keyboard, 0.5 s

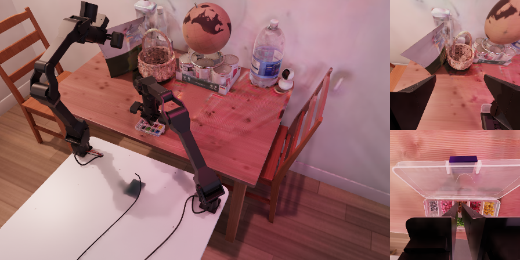R -208 997 995, -4 100 6, 92 6 -39, 5. L -359 664 1162, 30 63 72, 93 -2 -37, 86. Camera 1019, 0 72 69, 100 0 0

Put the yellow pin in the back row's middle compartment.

R> d3 r22 w1 i1 e1 z2
